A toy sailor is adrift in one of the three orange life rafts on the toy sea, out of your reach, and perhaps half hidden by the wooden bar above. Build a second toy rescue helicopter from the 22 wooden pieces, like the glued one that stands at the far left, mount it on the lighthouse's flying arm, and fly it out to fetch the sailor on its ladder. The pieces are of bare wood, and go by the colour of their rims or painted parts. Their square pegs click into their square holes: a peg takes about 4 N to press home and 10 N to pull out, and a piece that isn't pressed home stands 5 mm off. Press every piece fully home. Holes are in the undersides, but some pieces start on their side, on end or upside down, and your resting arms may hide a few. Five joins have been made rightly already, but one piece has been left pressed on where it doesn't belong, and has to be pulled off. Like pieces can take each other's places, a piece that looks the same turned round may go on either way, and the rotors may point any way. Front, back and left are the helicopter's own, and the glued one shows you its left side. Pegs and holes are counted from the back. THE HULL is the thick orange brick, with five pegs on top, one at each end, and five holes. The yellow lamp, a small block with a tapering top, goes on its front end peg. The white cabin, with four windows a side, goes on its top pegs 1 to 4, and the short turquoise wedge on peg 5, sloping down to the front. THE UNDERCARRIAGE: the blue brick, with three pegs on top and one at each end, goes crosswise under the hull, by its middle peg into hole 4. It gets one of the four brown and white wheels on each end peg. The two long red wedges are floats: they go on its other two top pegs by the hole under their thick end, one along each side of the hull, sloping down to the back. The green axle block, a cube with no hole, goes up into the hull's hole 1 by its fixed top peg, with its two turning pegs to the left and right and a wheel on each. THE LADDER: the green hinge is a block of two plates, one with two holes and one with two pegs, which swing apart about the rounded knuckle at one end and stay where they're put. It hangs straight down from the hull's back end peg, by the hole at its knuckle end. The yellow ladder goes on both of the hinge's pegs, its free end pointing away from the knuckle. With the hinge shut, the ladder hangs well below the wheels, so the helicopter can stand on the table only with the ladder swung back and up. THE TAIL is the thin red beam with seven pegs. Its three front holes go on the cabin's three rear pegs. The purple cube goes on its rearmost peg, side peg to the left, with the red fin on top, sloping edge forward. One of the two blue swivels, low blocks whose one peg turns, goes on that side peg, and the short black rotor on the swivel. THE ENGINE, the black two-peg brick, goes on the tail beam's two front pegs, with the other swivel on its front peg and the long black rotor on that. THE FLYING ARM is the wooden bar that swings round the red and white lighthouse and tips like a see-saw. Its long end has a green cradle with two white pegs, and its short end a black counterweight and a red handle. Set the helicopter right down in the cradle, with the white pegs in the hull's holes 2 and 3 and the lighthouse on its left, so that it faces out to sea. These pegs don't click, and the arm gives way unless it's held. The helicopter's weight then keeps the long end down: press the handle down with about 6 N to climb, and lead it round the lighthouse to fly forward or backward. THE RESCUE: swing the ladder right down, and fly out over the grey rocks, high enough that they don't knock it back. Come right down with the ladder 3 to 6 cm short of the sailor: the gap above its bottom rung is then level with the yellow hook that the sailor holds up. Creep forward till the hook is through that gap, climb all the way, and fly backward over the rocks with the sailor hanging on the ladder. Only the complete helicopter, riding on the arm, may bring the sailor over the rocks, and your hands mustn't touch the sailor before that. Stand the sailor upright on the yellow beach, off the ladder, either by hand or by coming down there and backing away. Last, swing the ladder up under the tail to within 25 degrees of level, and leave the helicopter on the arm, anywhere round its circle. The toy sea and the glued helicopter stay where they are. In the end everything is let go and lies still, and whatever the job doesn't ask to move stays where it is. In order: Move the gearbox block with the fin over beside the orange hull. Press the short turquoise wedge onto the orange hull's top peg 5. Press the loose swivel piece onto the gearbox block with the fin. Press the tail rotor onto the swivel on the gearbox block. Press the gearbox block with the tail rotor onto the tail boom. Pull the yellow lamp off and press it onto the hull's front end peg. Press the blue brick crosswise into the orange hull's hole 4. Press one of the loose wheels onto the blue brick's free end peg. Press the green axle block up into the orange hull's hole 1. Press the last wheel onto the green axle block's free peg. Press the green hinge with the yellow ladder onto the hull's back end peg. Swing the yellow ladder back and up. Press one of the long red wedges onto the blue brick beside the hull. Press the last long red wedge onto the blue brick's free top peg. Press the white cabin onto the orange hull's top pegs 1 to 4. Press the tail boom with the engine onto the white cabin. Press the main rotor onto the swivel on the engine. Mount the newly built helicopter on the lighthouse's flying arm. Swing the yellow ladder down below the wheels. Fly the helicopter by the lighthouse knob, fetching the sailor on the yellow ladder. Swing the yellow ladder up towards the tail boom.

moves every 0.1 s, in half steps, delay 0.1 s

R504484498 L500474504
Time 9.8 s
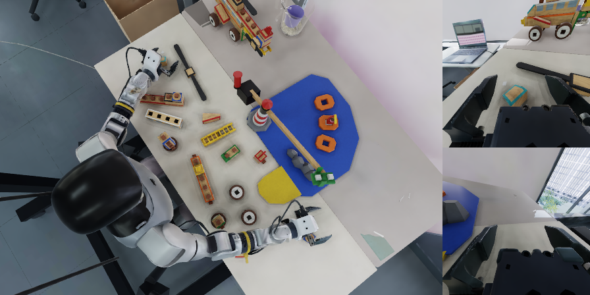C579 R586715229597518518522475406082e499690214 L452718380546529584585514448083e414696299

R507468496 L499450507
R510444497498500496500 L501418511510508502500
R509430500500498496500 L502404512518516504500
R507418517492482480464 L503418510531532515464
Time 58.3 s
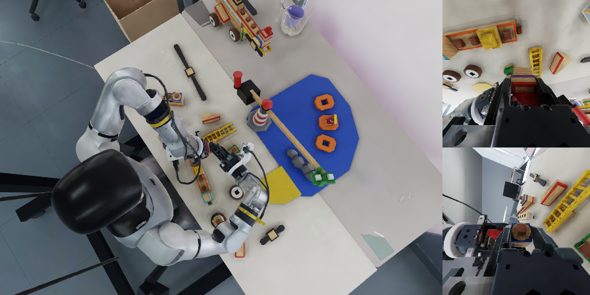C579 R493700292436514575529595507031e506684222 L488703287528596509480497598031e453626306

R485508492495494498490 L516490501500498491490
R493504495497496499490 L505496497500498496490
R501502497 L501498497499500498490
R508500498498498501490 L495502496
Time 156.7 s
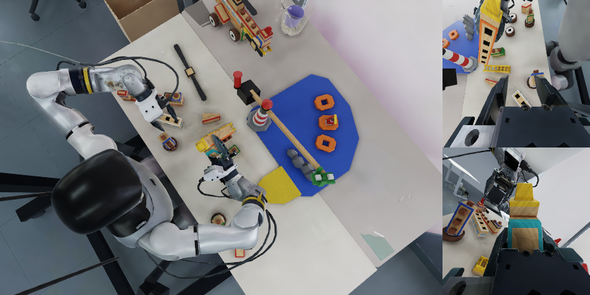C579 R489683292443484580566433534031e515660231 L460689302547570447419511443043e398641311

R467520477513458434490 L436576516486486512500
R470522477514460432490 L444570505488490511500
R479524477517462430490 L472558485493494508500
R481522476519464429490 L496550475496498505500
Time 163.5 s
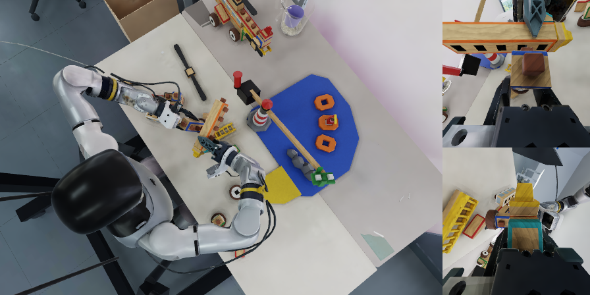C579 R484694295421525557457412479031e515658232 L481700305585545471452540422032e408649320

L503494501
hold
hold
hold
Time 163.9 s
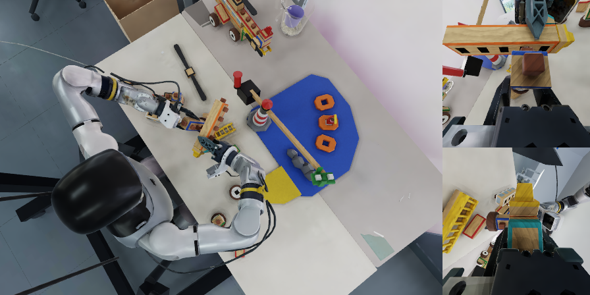C579 R484694295421525557457412479031e515658232 L481699305585544472453541422032e408649320

hold
L503490489494496497490
L508480480491492496490
L509482482491492496490
L508492489496494500490
L506500495
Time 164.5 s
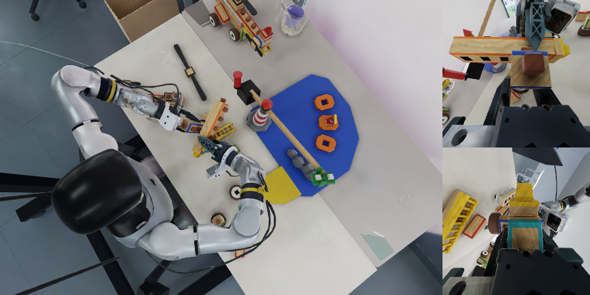C579 R484694295421525557457412479031e515658232 L483696303587541473456540419032e408648319

L506500495
L505502497
L504502498
hold
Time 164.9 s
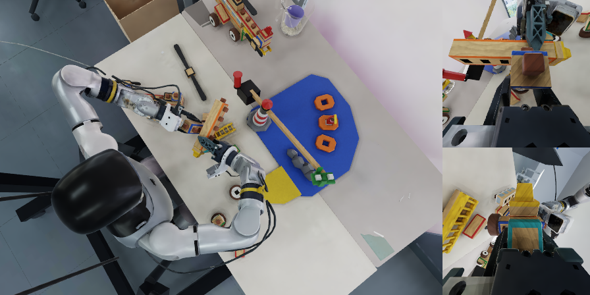C579 R484694295421525557457412479031e515658232 L483696302587541473456539419032e408648320

L502500499
L504500498
L504500498
L504500495
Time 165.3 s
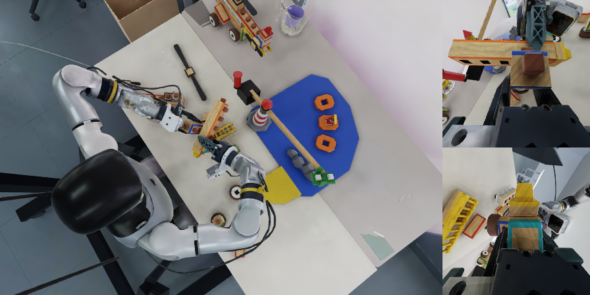C579 R484694295421525557457412479031e515658232 L484696302587542474457539419032e408648320

L506496495
L503490494
L501484493
L498494488
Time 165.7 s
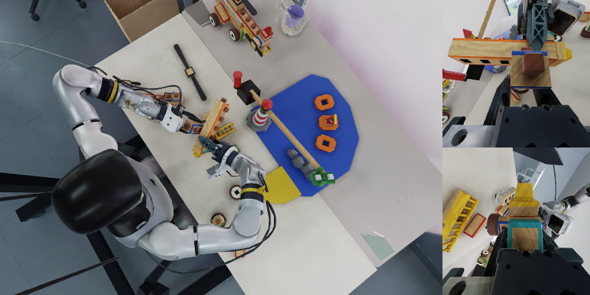C579 R485694295422525557457412479031e515658232 L484696302587543475457539419032e409648320

L501510484
L502512487
L505510493
L507498501
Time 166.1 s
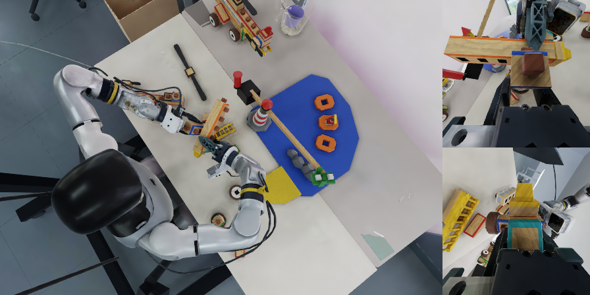C579 R485694295422525557457412479031e515658232 L484697301587543475458539418032e409649320

L509494504
L507490505
R504500498 L506488511
L501486506
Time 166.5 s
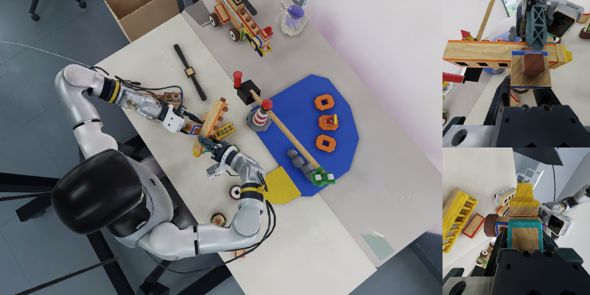C579 R484694295421524557457412478031e515658232 L485696301586542472455538419032e409648320

L499486503
R504506498 L496492497
R504508498 L495496494
R506508499 L496502493
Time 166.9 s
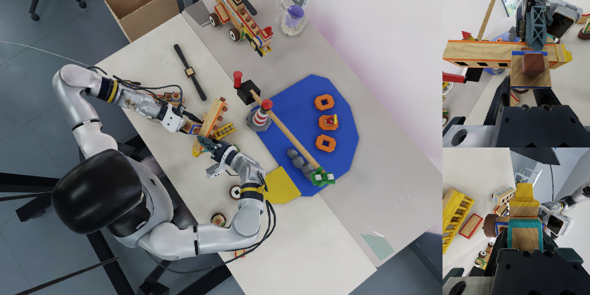C579 R484693295421523556459412477031e515658232 L484695301586543473456538419032e409648320

R504508500 L497508490
R504506500 L504506498
R503504501 L508502507
R496500502 L512494498498504496490
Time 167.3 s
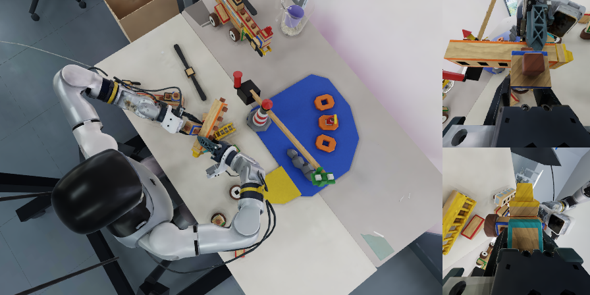C579 R484694295421524556458412479031e515658232 L485696301587542474457538418032e409648320

R491498500501498502490 L513486486499504494490
R484498499500494504490 L516480478498506492490
R478498500501492506490 L520472474497508490490
R480498501500494504490 L516474476493506488490
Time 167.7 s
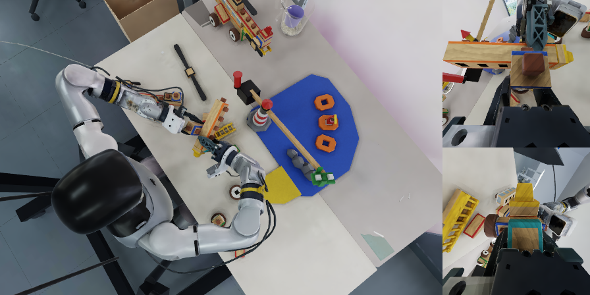C579 R485695295422525557457412479031e515658232 L486696301587542474456539419032e410649320

R482498500 L511478478492502489490
R482498500499494503490 L509476479494504492490
R482496500502494504490 L509474479499506498490
R482498500502494504490 L510476481499512494490
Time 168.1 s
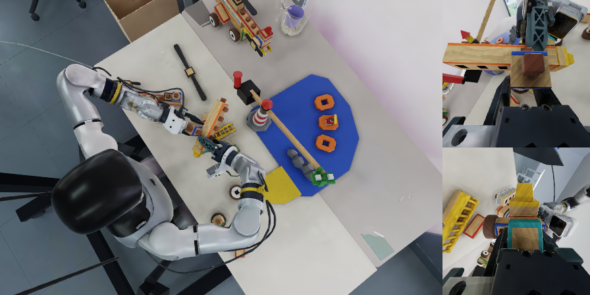C579 R485694295421525557457412479031e515658232 L486696300587543475457539419032e410649321

R482498500502494504490 L512478480495516487490
R480500501499494503490 L510480481493512488490
R480498501500494504490 L509478482494506489490
R488498499501496502490 L502484487495502494490
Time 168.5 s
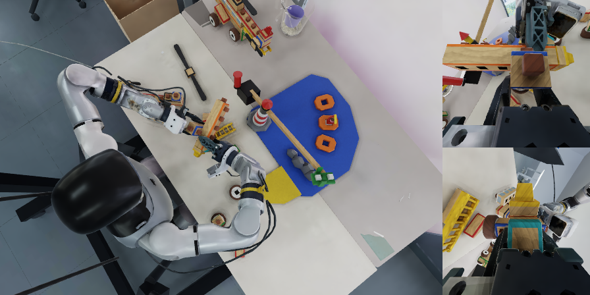C579 R485695295422525557457412479031e515658232 L486696301586543473455540420032e411649321

R496498497501498502490 L499490494495500496490
R499498498 L495496498496500497490
R501498497500500500490 L489500506497498499490
L491500505
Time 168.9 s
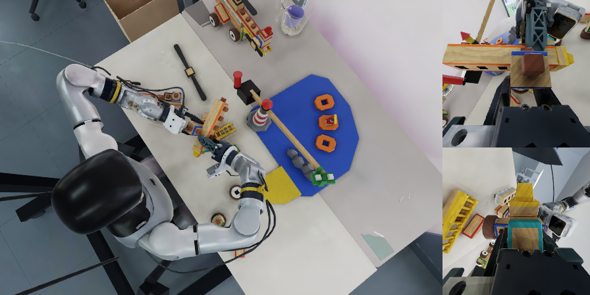C579 R484694295421524556458412478031e515658232 L486696300587542473456539419032e410649320

L495500503
L497500504
L496500505
L496502505
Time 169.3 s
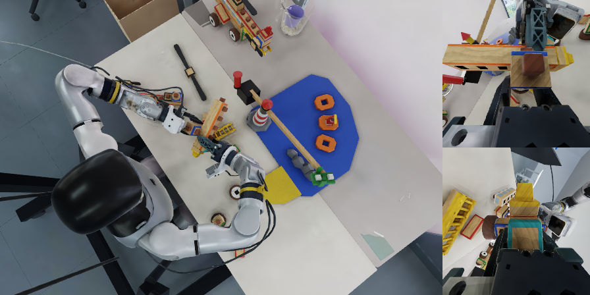C579 R484694295421524556458412478031e515658232 L485696300587542473456539419032e410649320

L497500504
L497502504
L497502504
L497502504
L497502504
L497502504
L497502504
L497502504
L501500502
L504500500
L504500500500500500514
L504500500500500500513
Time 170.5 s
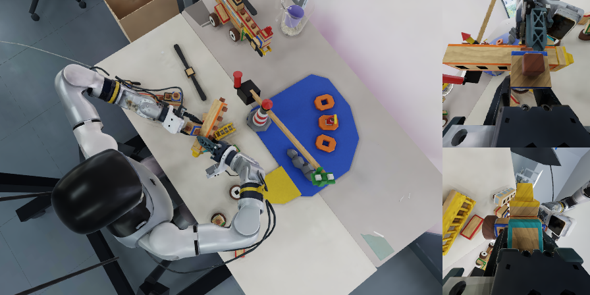C579 R484694295421524556458412479031e515658232 L485696300587541473456539419032e410649320

L503500501500500500511
R493492504503498505490
R492492502503498505490
R495494503
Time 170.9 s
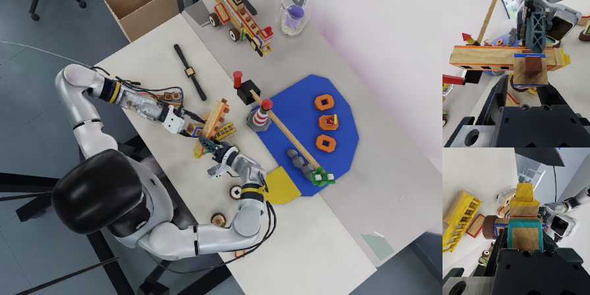C579 R485695295421526556457412480031e515658232 L486695300587541473456539419043e410649320

R496496502
R499496503
R499496503
L494498501
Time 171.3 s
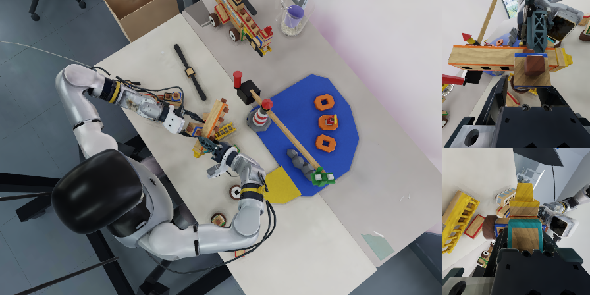C579 R485695295421525557457412479031e515658232 L486696300587541473456539419043e409648320

L488496504
L476488506
L468484503
L454480504
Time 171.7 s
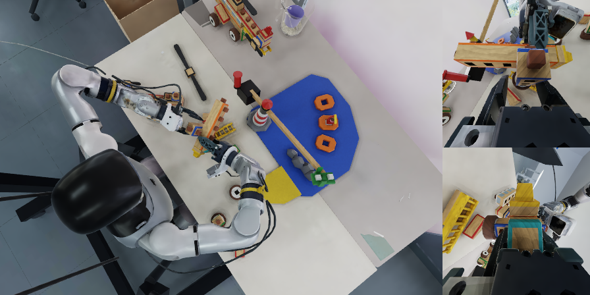C579 R484694295421524557458412479031e515658232 L483694303587541474458539418043e406647318

L446478506
L462484502
L481494494
R497500486498488488490 L493504488
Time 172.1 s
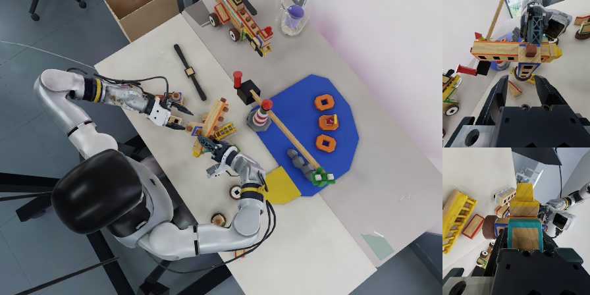C579 R484694295421524557458412479031e515657232 L477690305588541474458539418043e401644314

R495496473495476478490 L495504491
R496498457492462463490 L495506494
R497502447487458457490 L495506494
R501508441484456448490 L495504496
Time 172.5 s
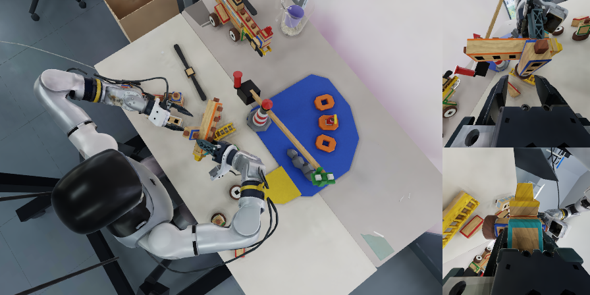C579 R484692290418540541447420472031e515651233 L476691304587541473457539419043e401644314

R503514437484456440490
R509520439484456436490
R512526442488458434490
R513528448491464435490
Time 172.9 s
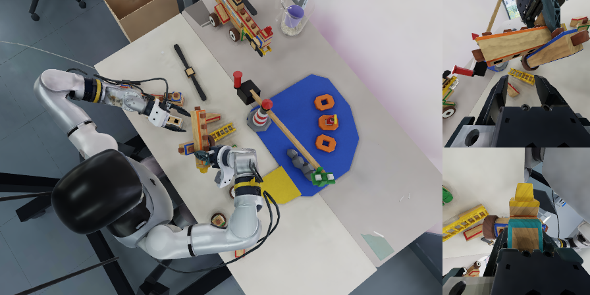C579 R484693280430570516431439461031e513642234 L476691304587541473457538419043e401644314

R508528451492468438490
R509528457495474444490
R509526461496476450490
R508522469498480458490 L492490502500502504500
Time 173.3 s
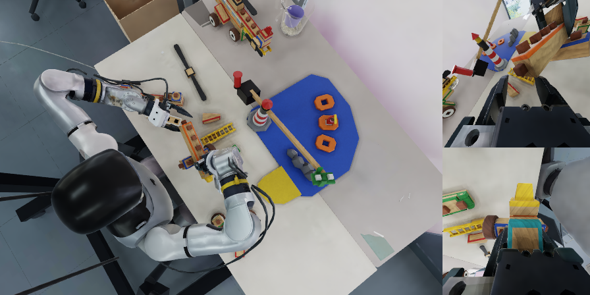C579 R485697274455589505422464448031e511636235 L475692303586542472455538419044e400643313

R508518469496482466490 L487474509501504506500
R505516470492490480490 L496466509501510515500
R506516472490496489490 L508466507500514522500
R503508492 L510476488495524539500
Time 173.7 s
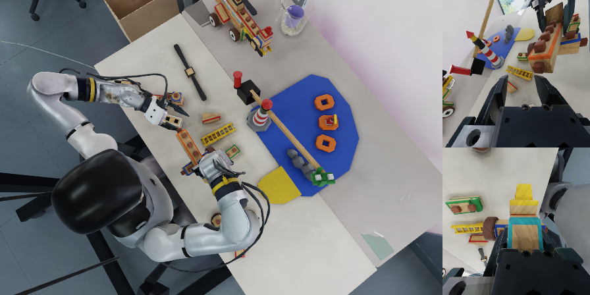C579 R485698270468595501422475443031e510633235 L473689304579552468446534423044e399642312

R504506495 L508474477490530546500
R504506498 L507468471485532553500
R504506500 L507460471482532557500
R504506500 L506456472482528557500
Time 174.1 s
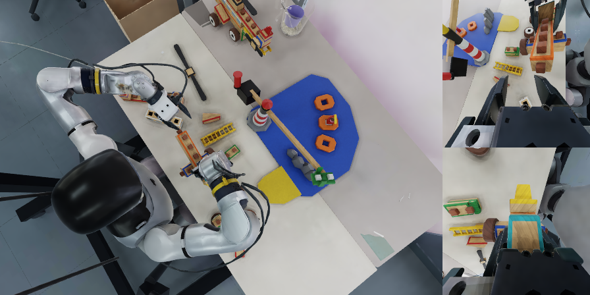C579 R485699269468595499422473443031e510633235 L474686301552572454427509432044e407641317

R505502504 L501458472481524555500
R503502505 L506468468483518545500
R503500505 L508478469484512538500
R504500507 L511500460487508523500
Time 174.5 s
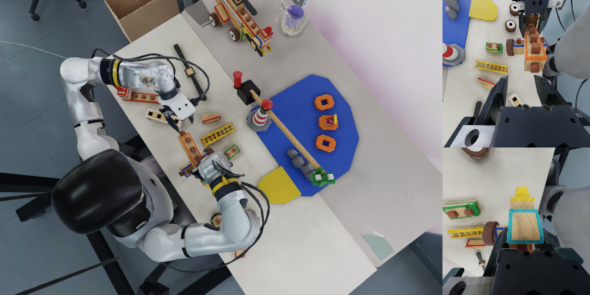C579 R485699268468595497422472444031e510634235 L475683298523580445422481440043e419640321

R501498511 L510514454489506510500
R499496514507500501490 L508510460492506502500
R495492516508498503490 L507500474496506500500e514512504
R492488524511498503490 L505492479495506498500e511510503
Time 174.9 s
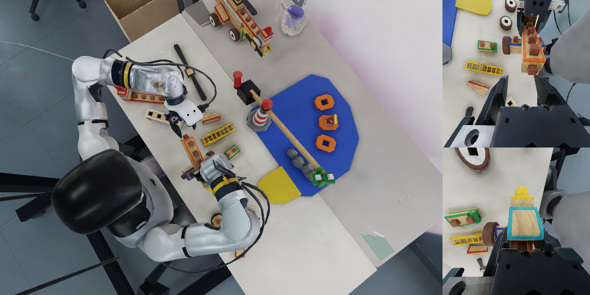C579 R486701265470595493421471446031e511634236 L476686295519580443424475440043e424641322

R492488527514498504490 L503492480496508497500
R493488529514498504490 L504488482497510495500
R493488529515498503490 L506488481495510496500
R493488529515498503490 L506490481495510496500
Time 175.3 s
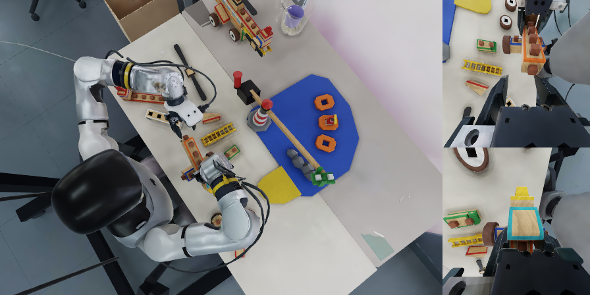C579 R486701265470595493421471446031e511634236 L475686294519580443425475439043e424642322

R493488529514498504490 L506488481495510496500
R493488529514498504490 L506488481495510496500
R492488527514498504490 L504488482495508496500
R494488528515498503490 L506488481495508496500
R493488529515498503490 L506488481494508497500
R493488529515498503490 L506490481494510497500
R492488527514498504490 L505490479494510497500
R492488527514498504490 L512468476495510496500
R492488527514498504490 L518446470495508496500
R492488527514498504490 L531426464493508495500
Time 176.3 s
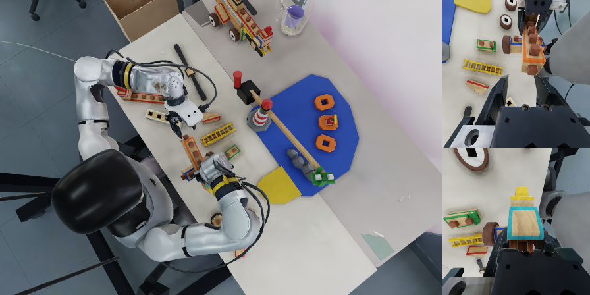C579 R486701266469595494421471446031e511634236 L476684294518581444424475440043e426640322

R492488524513498502490 L538418460491508496500
R493488522512498501490 L546442462492506497500
R496490518510498502490 L549464465495504498500
R499492507 L543494475
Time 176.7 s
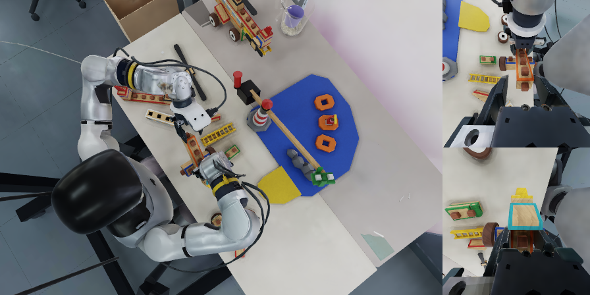C579 R485699270469595501422475442031e511634236 L483675287514579440420473446043e433637321

R502500495 L541506479500496496500
R503500496 L521514489500496496500
R503500496 L504516500
L492516511
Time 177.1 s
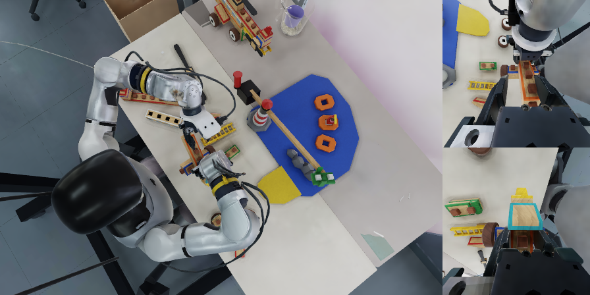C579 R485699269469595500422474443031e510634236 L486677284516577439421473445043e437639320

L488524515
L489526517
L490526516
L492522515
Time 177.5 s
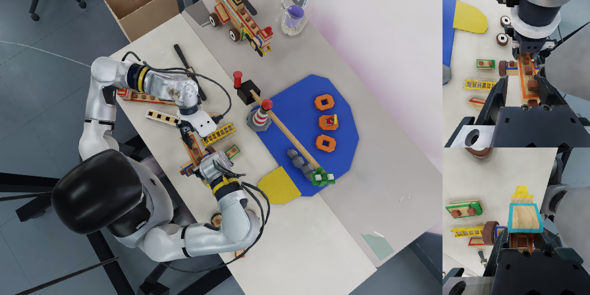C579 R485699269469595500422474443031e510634235 L484681285516576437420473446044e435641321

L490528516
L490530516
L491528514
L491530514
